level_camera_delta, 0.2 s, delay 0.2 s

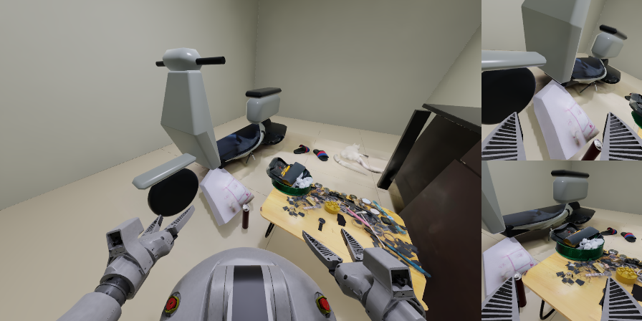R 276 444 242, -3 37 93, 100 -2 4, 119. L -235 432 309, 3 34 94, 94 -32 9, 119. Base. Head 0 33. Camera 666, 0 54 84, 100 0 0

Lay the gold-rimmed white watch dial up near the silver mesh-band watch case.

R500500500 L500500500500500500499 B520504518
